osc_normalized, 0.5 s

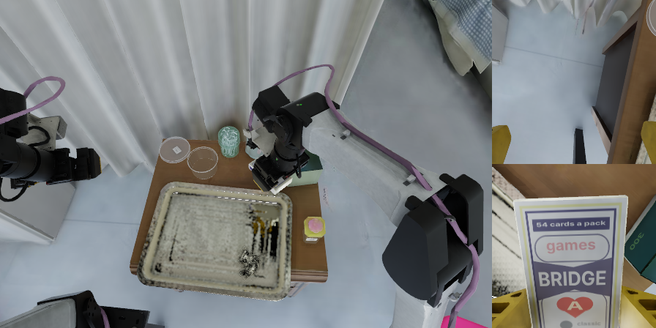R 339 -52 123, 10 12 -99, 70 -72 -2, 55. L 270 387 195, 40 11 -91, 26 -96 -1, 93. Camera 5 -13 697, 53 5 -85, 9 -100 0

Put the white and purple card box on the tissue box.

[0.309, -0.226, -0.001, 0.008, 0.008, -0.385, -0.05, 0.000, 0.000, 0.000, 0.000, 0.000, 0.000, -0.99]
